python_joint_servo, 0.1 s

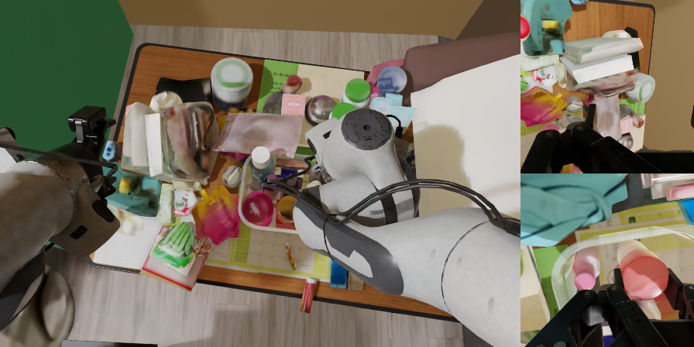R joints 13 -2 9 -151 0 148 -56, 390 -149 107, -2 -1 -100, -97 23 2, 41. L joints -27 -60 13 -165 27 137 62, 380 231 371, 57 -5 -82, 82 -6 57, 87. Camera 148 -10 1034, 29 1 -96, 4 -100 0
right.servo_j([0.224, -0.038, 0.157, -2.638, 0.003, 2.589, -0.978])
right.gripper.move(0.041)
left.servo_j([-0.467, -1.052, 0.231, -2.884, 0.466, 2.390, 1.076])
left.gripper.move(0.087)

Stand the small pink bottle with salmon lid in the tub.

right.servo_j([0.223, 0.003, 0.159, -2.649, -0.050, 2.637, -0.921])
right.gripper.move(0.001)
left.gripper.move(0.088)
